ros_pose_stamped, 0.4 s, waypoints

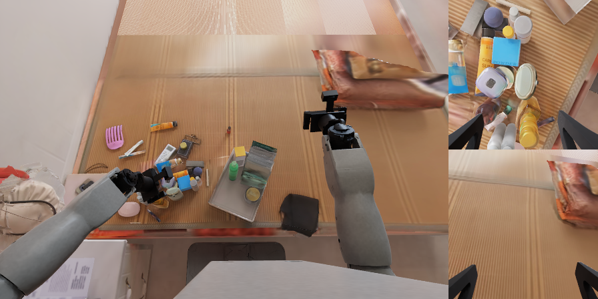R 610 -289 390, 81 -9 -58, 0 -99 15, 89. L 381 310 216, 15 -30 -94, -91 -41 -1, 70. Base. Camera 161 61 1077, 40 0 -91, -1 -100 0
right_pose: {position: {x: 0.6103, y: -0.2894, z: 0.3896}, orientation: {x: 0.888, y: 0.035, z: 0.453, w: 0.068}}
right_gripper: {position: 0.0895}
left_pose: {position: {x: 0.3812, y: 0.3103, z: 0.2161}, orientation: {x: 0.827, y: -0.535, z: 0.148, w: 0.088}}
left_gripper: {position: 0.0702}
base: {forward: 0.0000, left: 0.0000, turn_left: 0.000}

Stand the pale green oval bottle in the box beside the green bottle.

right_pose: {position: {x: 0.6103, y: -0.2892, z: 0.3896}, orientation: {x: 0.889, y: 0.035, z: 0.452, w: 0.068}}
left_pose: {position: {x: 0.3620, y: 0.3097, z: 0.1557}, orientation: {x: 0.829, y: -0.533, z: 0.136, w: 0.098}}
left_gripper: {position: 0.0711}
